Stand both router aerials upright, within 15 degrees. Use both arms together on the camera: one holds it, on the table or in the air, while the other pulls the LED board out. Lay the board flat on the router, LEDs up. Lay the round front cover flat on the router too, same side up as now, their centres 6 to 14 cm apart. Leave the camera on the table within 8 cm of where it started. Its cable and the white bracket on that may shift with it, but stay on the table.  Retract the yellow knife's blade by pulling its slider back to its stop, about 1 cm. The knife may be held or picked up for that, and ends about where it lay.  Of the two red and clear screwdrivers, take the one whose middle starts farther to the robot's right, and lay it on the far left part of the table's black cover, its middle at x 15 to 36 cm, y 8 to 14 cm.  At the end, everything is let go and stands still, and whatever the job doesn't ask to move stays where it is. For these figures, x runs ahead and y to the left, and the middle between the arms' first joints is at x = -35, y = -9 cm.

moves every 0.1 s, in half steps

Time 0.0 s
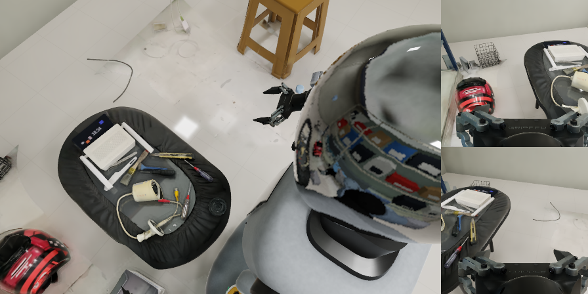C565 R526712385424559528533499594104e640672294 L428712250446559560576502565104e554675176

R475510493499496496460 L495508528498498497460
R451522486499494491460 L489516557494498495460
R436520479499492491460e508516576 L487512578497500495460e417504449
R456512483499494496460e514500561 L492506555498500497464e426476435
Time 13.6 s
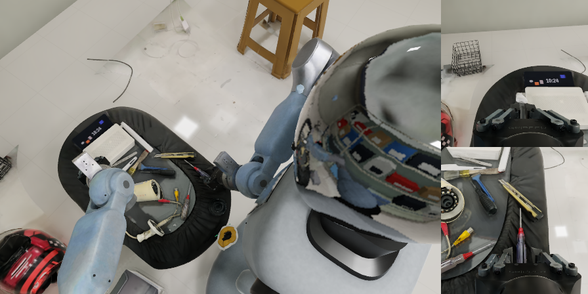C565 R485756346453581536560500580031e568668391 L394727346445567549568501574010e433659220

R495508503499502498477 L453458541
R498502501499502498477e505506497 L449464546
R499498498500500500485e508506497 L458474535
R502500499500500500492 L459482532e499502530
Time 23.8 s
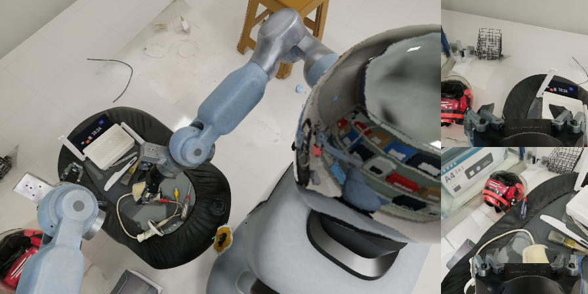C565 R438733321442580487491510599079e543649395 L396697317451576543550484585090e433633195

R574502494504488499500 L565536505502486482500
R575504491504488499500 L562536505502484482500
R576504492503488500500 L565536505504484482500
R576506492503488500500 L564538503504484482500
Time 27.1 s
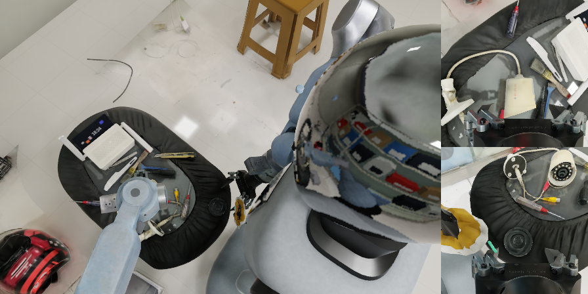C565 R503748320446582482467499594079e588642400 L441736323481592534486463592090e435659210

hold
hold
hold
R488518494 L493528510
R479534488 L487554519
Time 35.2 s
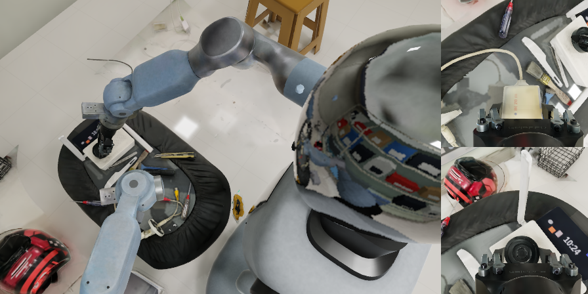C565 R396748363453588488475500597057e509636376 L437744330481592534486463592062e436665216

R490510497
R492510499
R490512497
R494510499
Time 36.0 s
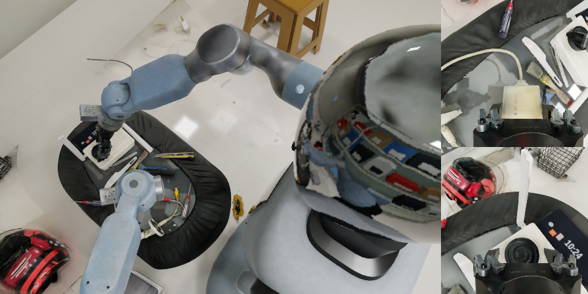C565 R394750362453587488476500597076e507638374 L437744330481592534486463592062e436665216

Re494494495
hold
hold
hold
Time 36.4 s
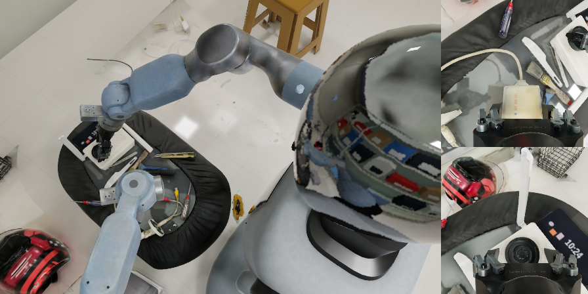C565 R394750362453588488475500597076e507637374 L437744330481592534486463592062e436665216

hold
hold
hold
hold
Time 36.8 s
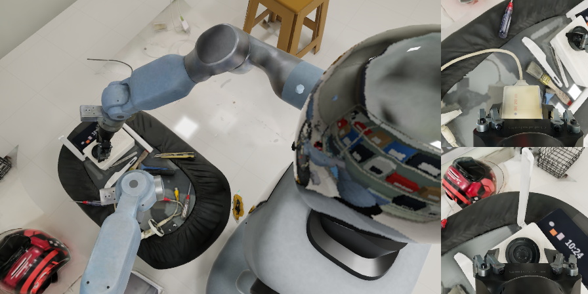C565 R394750362453588488475500597076e507637374 L437744330481592534486463592062e437665216

L500500500503494488490
L500500500508488477490
R507472503 L490502497510486476490
R515442504 L494504495508488477490
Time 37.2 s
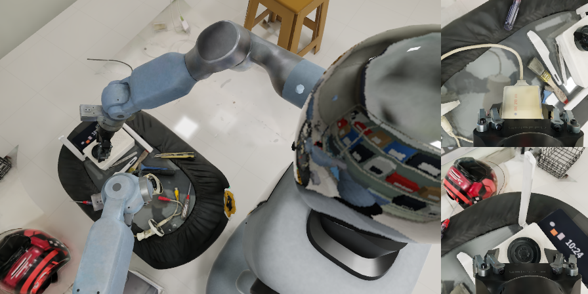C565 R395747362453588488475500597076e508634375 L438743330492592538474461588062e438666212

R512444506 L495504496506490484490e523530481
R530458493496496505465 L493504497504490485490e528538485
R554466483494492509465 L503504498506490481490
R561464489495494511476 L499504498506490481490
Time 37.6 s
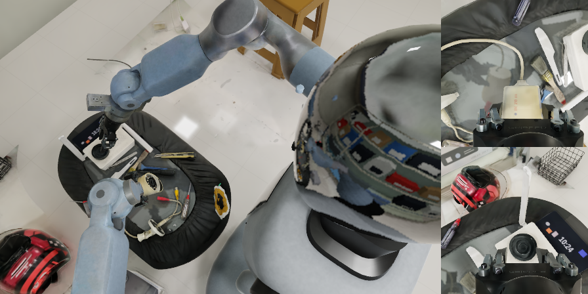C565 R400739363450585486474500597049e515627383 L438743330500591541465461585062e442671209

R561464476494492512493 L497504495506492484490e528532487
R566468472494490512500 L495504496506492484490e535542490
R568470478495490513500 L502504499504490482490
R549480482495494511500 L499504498503492488490
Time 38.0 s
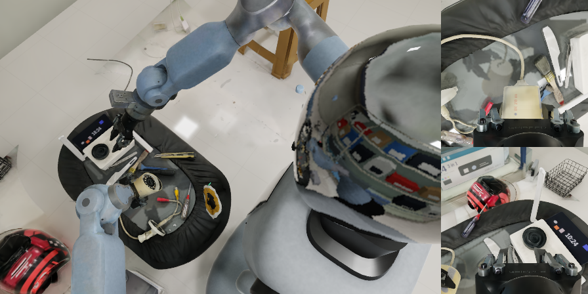C565 R413731359442579480468501595043e531622394 L438743330508589545455463581062e447677207

R550484481494494509500 L499504498503494488490e530534498
R559478475494492512500 L502504499506492484490e540544498
R570476477495492513500e585508533 L502504499506490481490
R546486482496494508500e557512521 L499504496503494488490
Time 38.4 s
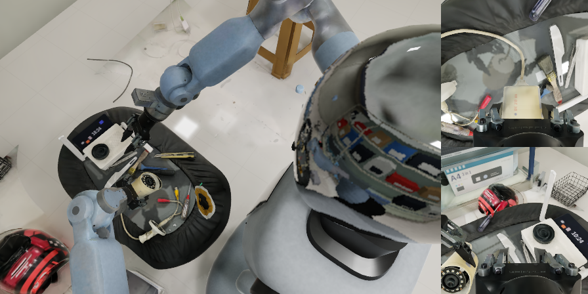C565 R424727355437573475464501593043e544622400 L438743330515586549447465577062e453683207

R545490473493494507500 L498504497505494489490e532532504
R552484466495492513500 L502502499506492484490e543542509
R568490464495494513500 L503504498506490481490
R549496469496496508500 L499504498503494488490
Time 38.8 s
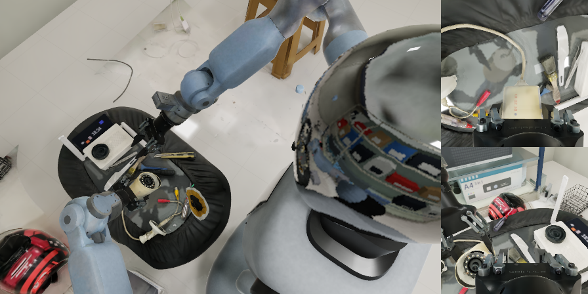C565 R434724350431566470460500592043e555623403 L438743330521582553440468573062e458688208

R547498466495494506500e549522509 L499504498503494488490e531528512
R549496462495492511500e557528508 L503502500506492484490e540536515
R554502459493494510500 L502504499506490484490
R542500465496496508500 L500504497503494488490
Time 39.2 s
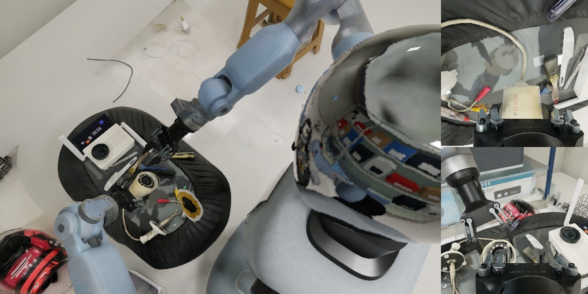C565 R443723342428560465456500590043e563627404 L438743330526578557434472569062e463693210

R526510471498498504500 L500504497501498494490e522518514
R513516473498498504500 L502504499e526522516
R507520475 L504500502
R505518479 L502502499
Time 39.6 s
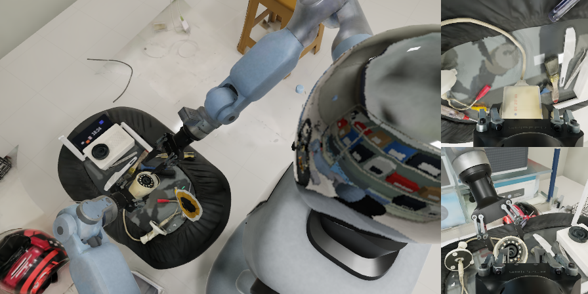C565 R445725338427558463455500589043e564629404 L438743331526578557433472569062e466695212

R503512483 L502502496
R503510488498498501500 L500502497
R505510489e504516499 Le514512510
R504512492 Le515512511
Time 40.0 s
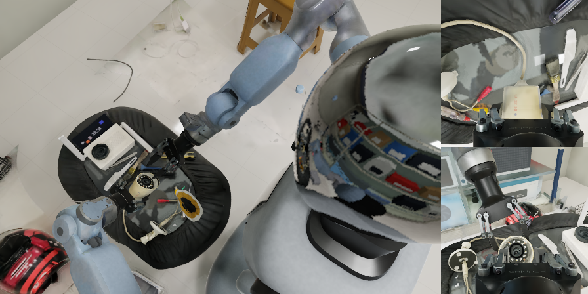C565 R446727335427557462454500589043e563631403 L438743330527578557433473569062e467696213

R503508493
R503508493
R503506493
R502504496
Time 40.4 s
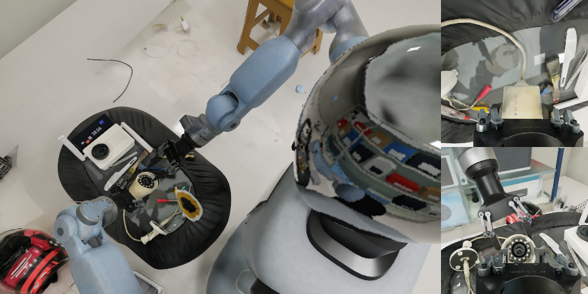C565 R446728334427557462454500589043e563633403 L438743330527578557433473569062e468696213

hold
hold
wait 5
R497504500
R495508496501500502500
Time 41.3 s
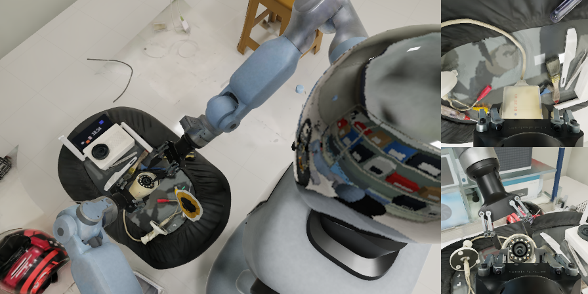C565 R446729333427557462454500589043e562633403 L438743330527578557433473569062e468696213

R495510496
R498508497
R497508500
R496508498
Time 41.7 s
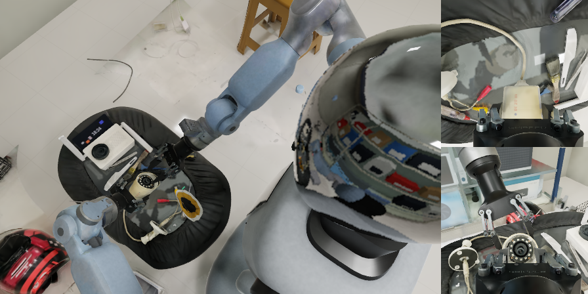C565 R445731332427557462454500589043e561634403 L438743330527578557433473569062e468696213

R496510498
R496508498
R494508499
R494508499
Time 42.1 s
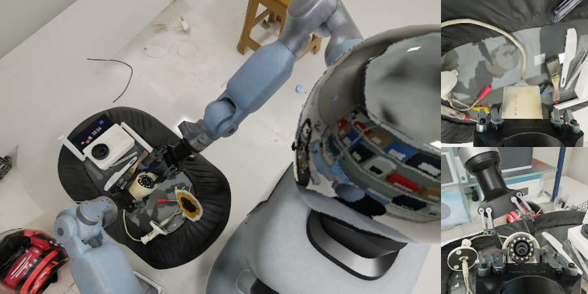C565 R444732331427557462454500589043e559636402 L438743330527578557433473569062e468696213

R494510499
R494508499
R494506499
R493508500
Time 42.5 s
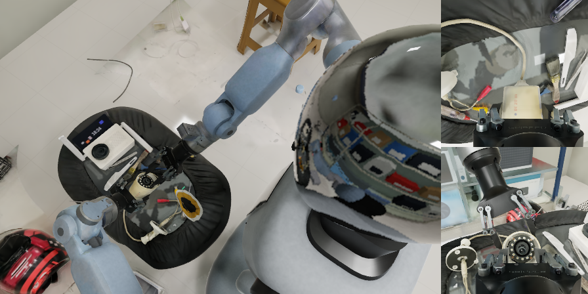C565 R443734331427557462454500589043e558637402 L438743330527578557433473569062e468696213

R493510500
R496508501
R494506499
R494508499
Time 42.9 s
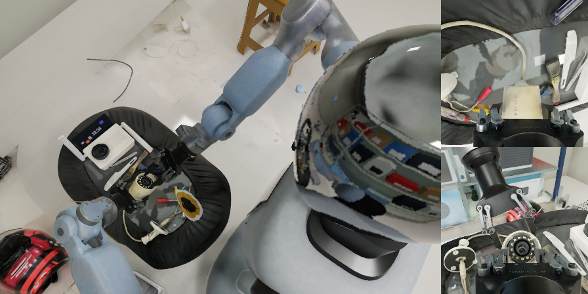C565 R442735330427557462454500589043e556638402 L438744330526578557433473569062e468696213

R500500500 L504498502
R500500500 L505496504
R501500502 L506496505
R501498502 L505496504
R504498502 L503496505
